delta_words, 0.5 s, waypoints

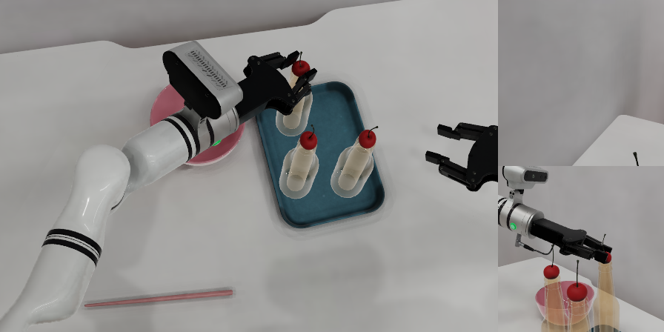R 259 839 306, -85 31 44, 46 0 89, 35. L 68 816 409, 71 34 61, 65 0 -76, 27. Camera 1033, 0 95 31, 100 0 0

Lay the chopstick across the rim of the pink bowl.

R right 0 close 1 L left 58 up 1 near 58 tipnear 1 cw 1 tipleft 2 open 6
